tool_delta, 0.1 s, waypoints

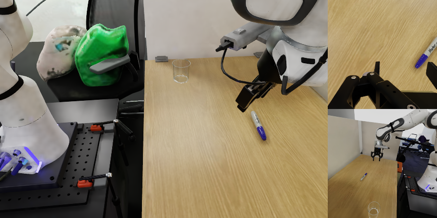R 214 323 420, -8 94 33, 80 -14 58, 72. Camera 523, -1 64 77, 100 2 0

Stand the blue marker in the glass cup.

R470546534494509524491
